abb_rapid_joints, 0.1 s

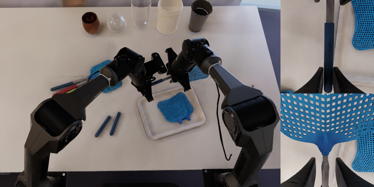R joints 21 114 -85 11 59 81, 382 -135 83, 7 18 -98, -92 -37 -13, 25. L joints -41 121 -99 -9 60 31, 343 -33 85, 8 -21 -97, -93 -37 1, 13. Camera 2 -7 858, 38 -1 -93, -1 -100 0
T_ROB_R: MoveAbsJ [21.0,114.3,-84.5,11.4,58.8,80.6], vmax, fine, tool0;
T_ROB_R: g_MoveTo 25.3;
T_ROB_L: MoveAbsJ [-40.8,121.4,-99.3,-8.5,60.0,31.4], vmax, fine, tool0;
T_ROB_L: g_MoveTo 13.4;

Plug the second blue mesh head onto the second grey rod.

T_ROB_R: MoveAbsJ [20.6,113.1,-87.1,9.7,61.9,81.4], vmax, fine, tool0;
T_ROB_R: g_MoveTo 26.3;
T_ROB_L: MoveAbsJ [-40.2,122.0,-98.6,-7.7,61.1,31.5], vmax, fine, tool0;
T_ROB_L: g_MoveTo 0.0;
